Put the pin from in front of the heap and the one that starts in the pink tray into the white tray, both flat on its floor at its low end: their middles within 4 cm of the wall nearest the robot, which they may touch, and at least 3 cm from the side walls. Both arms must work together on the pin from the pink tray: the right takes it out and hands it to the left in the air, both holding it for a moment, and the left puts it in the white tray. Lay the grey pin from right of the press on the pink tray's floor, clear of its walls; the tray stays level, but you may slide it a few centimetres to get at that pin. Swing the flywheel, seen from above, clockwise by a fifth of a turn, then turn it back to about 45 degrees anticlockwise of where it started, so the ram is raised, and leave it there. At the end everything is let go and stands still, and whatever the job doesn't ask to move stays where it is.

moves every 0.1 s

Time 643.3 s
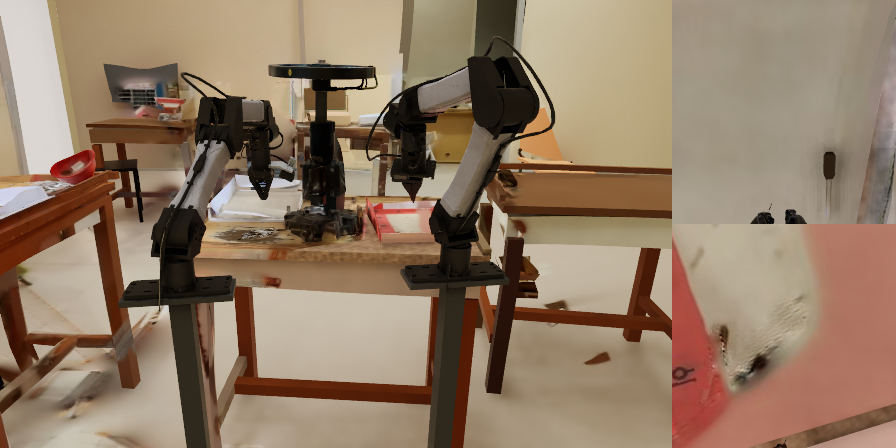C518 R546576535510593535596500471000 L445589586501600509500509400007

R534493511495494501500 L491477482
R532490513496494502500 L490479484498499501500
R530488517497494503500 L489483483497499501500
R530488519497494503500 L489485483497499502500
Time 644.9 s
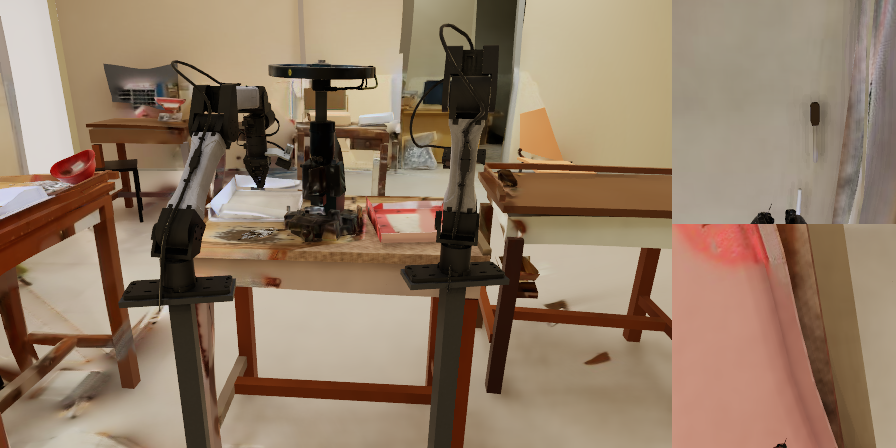C518 R579572545510596525595498470000 L443579584501599514499514401007

R506495509 L491492488496498502500
R505495509501499503500 L491492488496498502500
R501496508501499503500 L491492488496498502500
R498496507501498503500 L491492488496498502500
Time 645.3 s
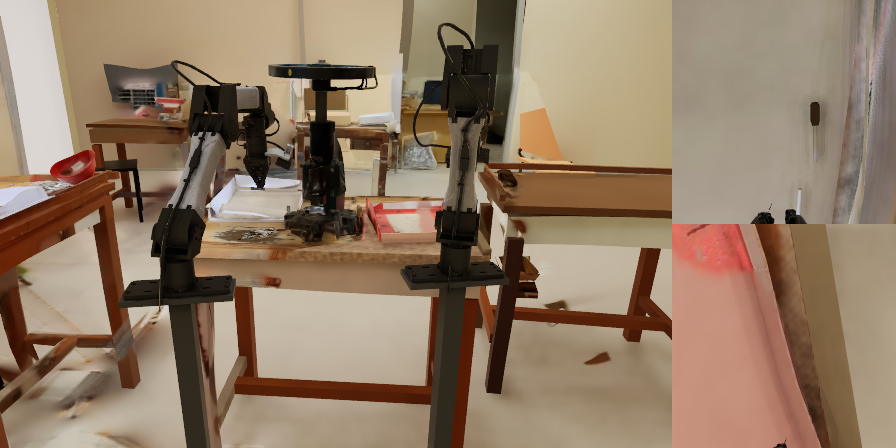C518 R581571546511596525595498469000 L443579584501599513499513401007

R497496507501498503500 L491492488496498502500
R497496507501498502500 L492492490497499502500
R498496507 L493492493
R498496507 L496494496
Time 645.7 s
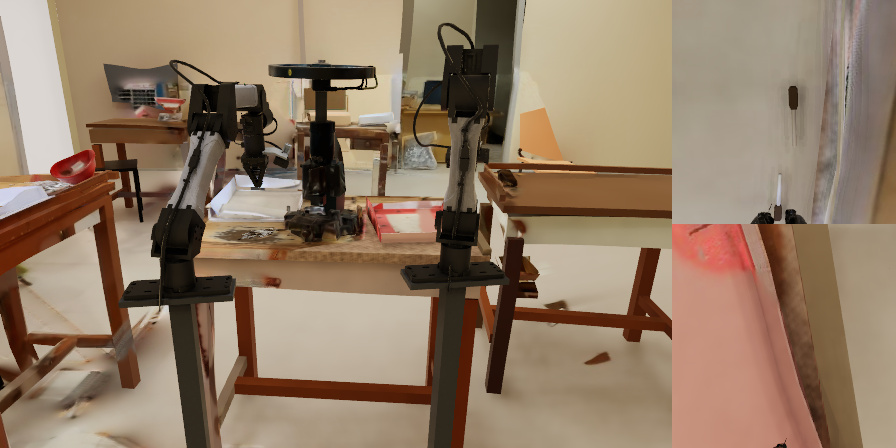C518 R581571546510596525595498469000 L442578581501599511500511401007

R498496507 L497496498
R498496507 L498498498
R498496507 L498498498
R498497505 L498498499
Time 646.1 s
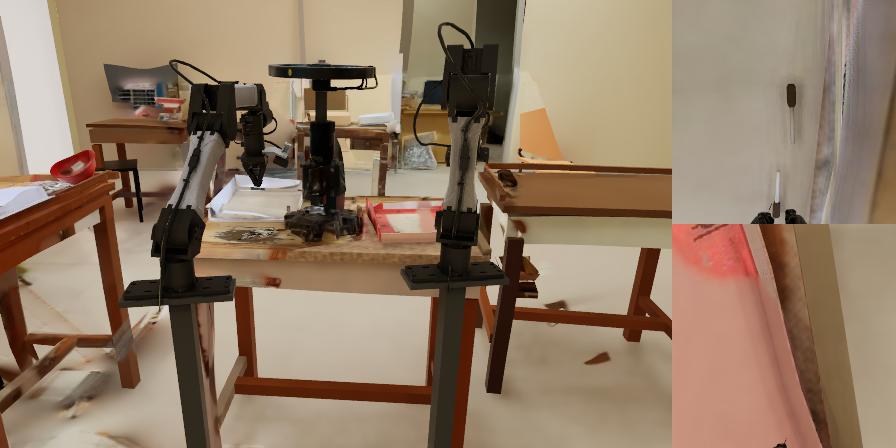C518 R581571547510596526595498470000 L442578581501599510500510401007

R498498503 L498498499
R498499501 L498498499
L498498499
L498498499
L498499499
L498499499
L498499499
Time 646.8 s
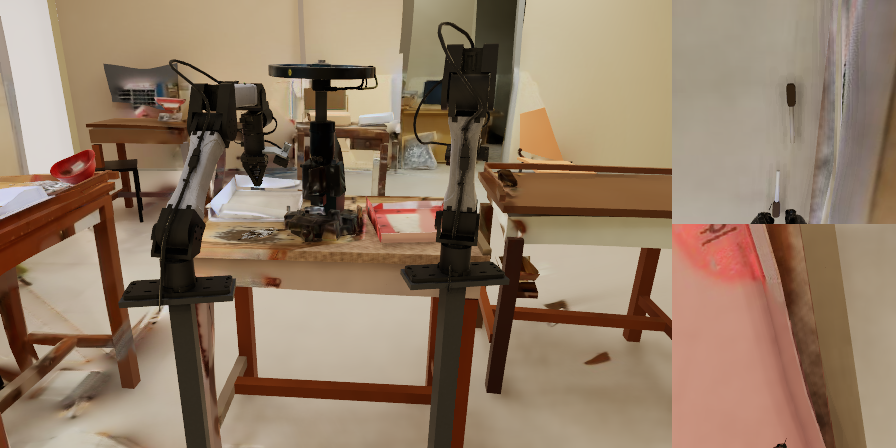C518 R580570547509596526596499471000 L442578581501599510500510401007

L498499499
L498499499
L496497494
L494495489
L489492476
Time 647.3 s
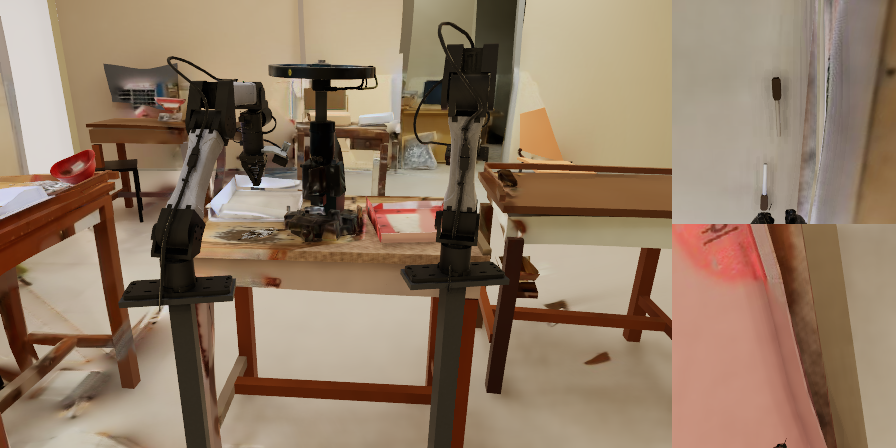C518 R580570547508596526596500471000 L441576578500600509500509400007

L486490469
L488492477
L490492479504500499500
L490495477503499499500
